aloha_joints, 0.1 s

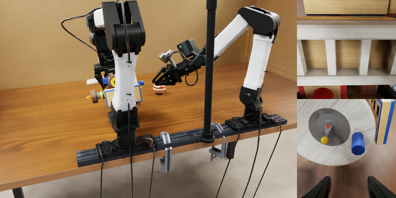R joints 33 87 37 16 -48 -20, 233 58 146, 5 93 -37, 99 -10 -12, 40. L joints 7 77 67 -82 7 14, 199 248 163, -4 -13 -99, -15 -98 14, 63. Camera -722 420 517, 87 -30 -40, -33 -95 -1
[0.114, 1.352, 1.164, -1.437, 0.120, 0.241, 0.66, 0.578, 1.518, 0.651, 0.287, -0.835, -0.346, 0.42]

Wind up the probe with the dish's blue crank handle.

[0.120, 1.317, 1.165, -1.434, 0.067, 0.253, 0.24, 0.640, 1.518, 0.737, 0.209, -0.706, -0.372, 0.42]
